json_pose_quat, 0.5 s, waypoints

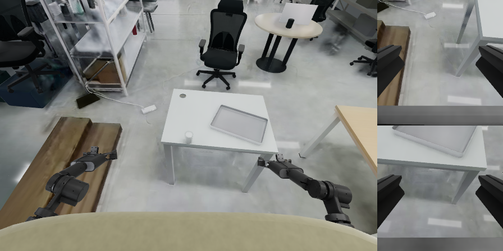R 591 -419 232, 73 -1 -68, 0 -100 1, 78. L 610 391 251, 76 -3 -65, -1 -100 3, 78. Base. Camera 116 0 1014, 66 -2 -75, 0 -100 2
{"right": {"position": [0.591, -0.419, 0.232], "rotation": [0.004, 0.917, 0.003, 0.400], "gripper": 0.078}, "left": {"position": [0.610, 0.391, 0.251], "rotation": [0.016, 0.908, 0.003, 0.418], "gripper": 0.078}, "base": [0.000, 0.000, 0.000]}

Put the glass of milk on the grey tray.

{"right": {"position": [0.591, -0.420, 0.232], "rotation": [0.005, 0.917, 0.003, 0.399]}, "left": {"position": [0.611, 0.392, 0.250], "rotation": [0.015, 0.908, 0.002, 0.419]}, "base": [0.024, -0.004, 0.029]}
